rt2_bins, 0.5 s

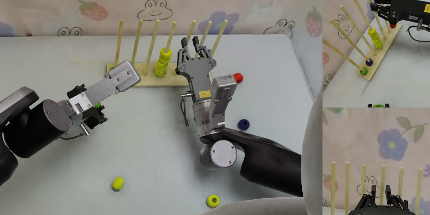R 535 -27 171, 94 17 28, 17 -98 4, 20. L 417 186 109, 58 -37 -72, -76 -55 -34, 26. Camera 0 204 860, 47 -19 -86, -9 -98 16

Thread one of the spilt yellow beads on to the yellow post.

0 91 109 127 71 145 168 95 138 122 140 122 104 133 183
